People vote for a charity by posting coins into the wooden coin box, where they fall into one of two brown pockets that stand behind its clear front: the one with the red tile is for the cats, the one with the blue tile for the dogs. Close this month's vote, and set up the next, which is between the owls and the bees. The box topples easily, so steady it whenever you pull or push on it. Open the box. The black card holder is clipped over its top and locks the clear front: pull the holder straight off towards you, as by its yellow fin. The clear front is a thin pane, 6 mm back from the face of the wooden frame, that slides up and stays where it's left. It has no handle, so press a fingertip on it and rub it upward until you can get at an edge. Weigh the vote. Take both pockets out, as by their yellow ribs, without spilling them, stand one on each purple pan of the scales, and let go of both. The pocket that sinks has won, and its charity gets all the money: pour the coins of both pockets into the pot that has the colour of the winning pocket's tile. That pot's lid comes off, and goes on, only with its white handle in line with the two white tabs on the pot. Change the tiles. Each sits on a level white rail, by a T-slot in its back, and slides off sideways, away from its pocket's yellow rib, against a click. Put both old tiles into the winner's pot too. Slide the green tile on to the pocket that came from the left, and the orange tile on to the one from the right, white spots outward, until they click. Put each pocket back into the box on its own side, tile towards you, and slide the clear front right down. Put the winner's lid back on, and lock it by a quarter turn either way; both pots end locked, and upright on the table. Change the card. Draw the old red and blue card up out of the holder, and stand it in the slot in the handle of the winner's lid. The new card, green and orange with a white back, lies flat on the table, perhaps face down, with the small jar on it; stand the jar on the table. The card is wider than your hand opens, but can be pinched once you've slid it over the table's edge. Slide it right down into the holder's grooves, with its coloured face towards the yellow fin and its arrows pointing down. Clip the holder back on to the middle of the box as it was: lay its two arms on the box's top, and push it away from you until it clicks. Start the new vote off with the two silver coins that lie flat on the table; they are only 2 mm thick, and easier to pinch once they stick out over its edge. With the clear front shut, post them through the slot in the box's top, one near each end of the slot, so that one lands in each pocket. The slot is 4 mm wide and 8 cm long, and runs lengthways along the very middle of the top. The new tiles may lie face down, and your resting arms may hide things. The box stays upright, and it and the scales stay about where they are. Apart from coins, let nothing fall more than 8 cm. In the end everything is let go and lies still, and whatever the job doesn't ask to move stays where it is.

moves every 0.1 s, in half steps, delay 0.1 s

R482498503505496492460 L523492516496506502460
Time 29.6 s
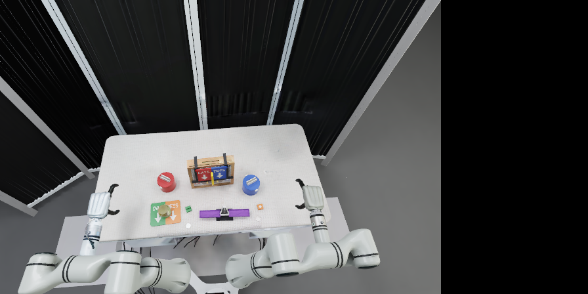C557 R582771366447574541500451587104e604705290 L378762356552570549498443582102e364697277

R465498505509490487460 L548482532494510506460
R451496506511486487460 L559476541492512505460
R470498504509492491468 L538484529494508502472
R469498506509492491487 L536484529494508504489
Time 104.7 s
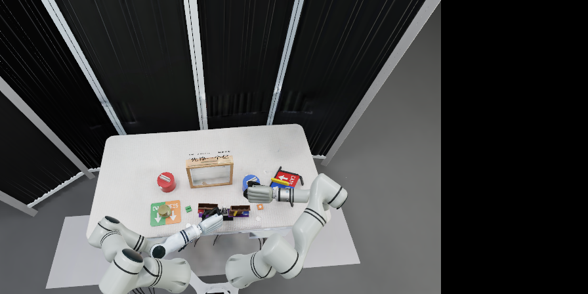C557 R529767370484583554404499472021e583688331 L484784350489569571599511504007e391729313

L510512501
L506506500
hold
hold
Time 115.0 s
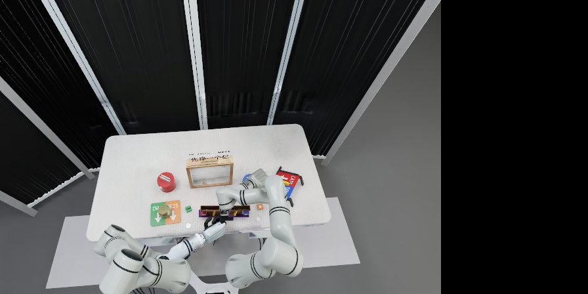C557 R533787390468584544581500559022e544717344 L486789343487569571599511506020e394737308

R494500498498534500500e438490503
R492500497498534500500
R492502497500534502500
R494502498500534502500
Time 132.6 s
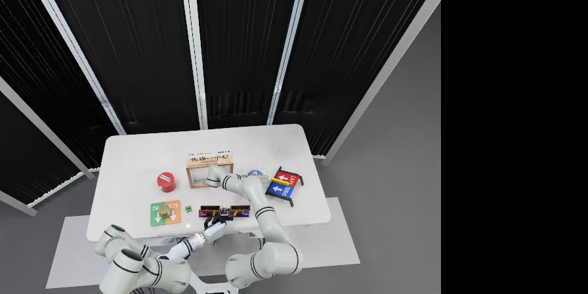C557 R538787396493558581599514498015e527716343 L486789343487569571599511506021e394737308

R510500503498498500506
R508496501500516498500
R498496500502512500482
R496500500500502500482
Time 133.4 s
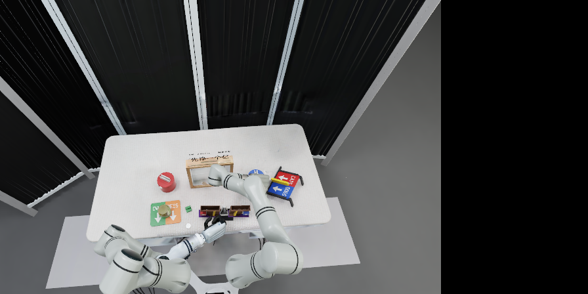C557 R539787396496559581599514495015e527715343 L486789343487569571599511506022e394737308

hold
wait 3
R498492500
R498482500
R500468500
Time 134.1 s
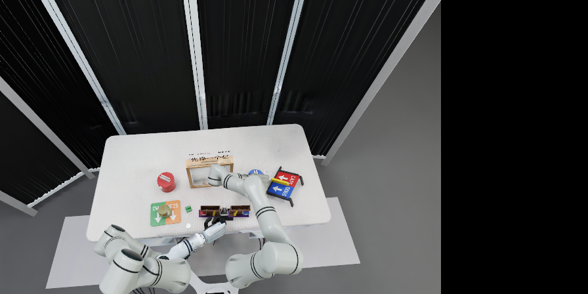C557 R538786396494559580599515496015e528714343 L486789343487569571599511506022e394737308

R504456500
R504470500
R504486500
R502494500
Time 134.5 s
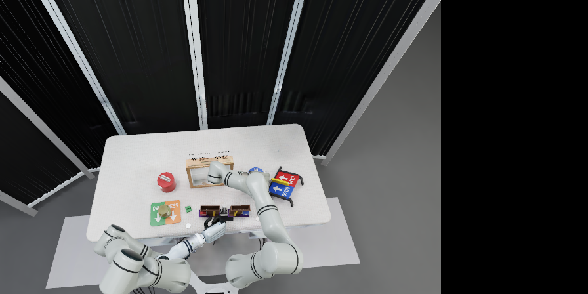C557 R538782396495559581599515496015e529712345 L486789343487569571599511506022e394737308

R504494500
R504494500
R504494500
R504494500
R504494500
R502496500
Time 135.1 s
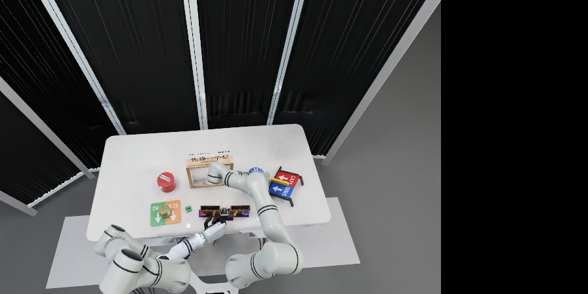C557 R538781396495559581599514495015e530711345 L486789343487569571599511506022e394737308

hold
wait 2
R514494527502492500491
R530488553504482502491
R536488555504482502491
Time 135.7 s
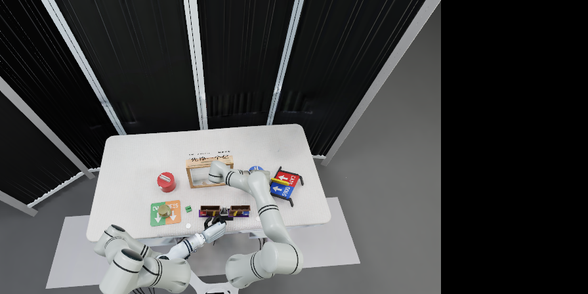C557 R541780401489558581599515502014e533710345 L486789343487569571599511506022e394737308

R536492553504482502491
R536494559504480502491
R534494551502484500491
R531514545502482500491
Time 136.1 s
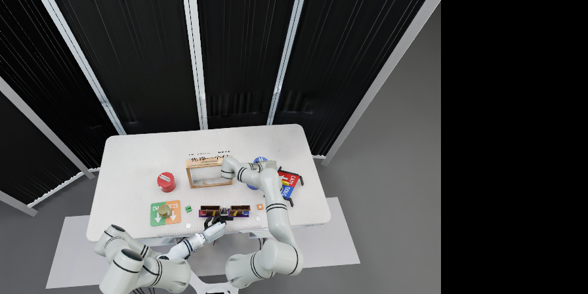C557 R547778412478556580598516515014e543708346 L486789343487569571599511506022e394737308

R533534545500476500491
R532554533498474498491
R523560520498478496491
R513560509496482496491
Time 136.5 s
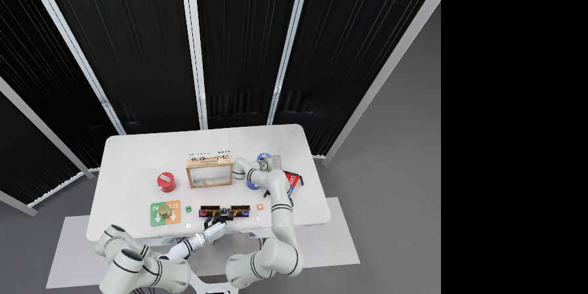C557 R553787420466556575594515531014e549710346 L486789343487569571599511506022e394737308

R508536505498490498491
R506530502498494500491
R504532502
R504534500498496500491
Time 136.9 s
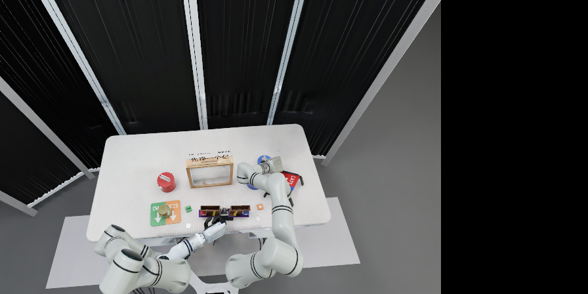C557 R554793421462557573592514536014e549714344 L486789343487569571599511506022e394737308

R502528500498494498491
R504522500
R504518500
R502512498
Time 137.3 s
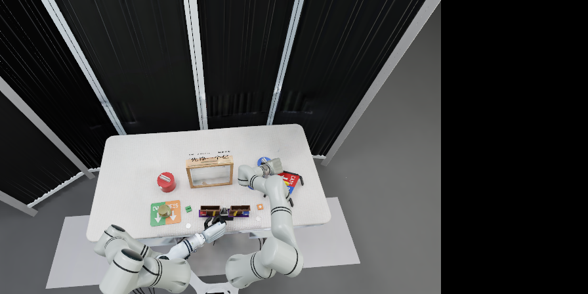C557 R554797421461558572591514538014e548717344 L486789343487569571599511506022e394737308

R502514498
R502516498
R500520498
R500514498
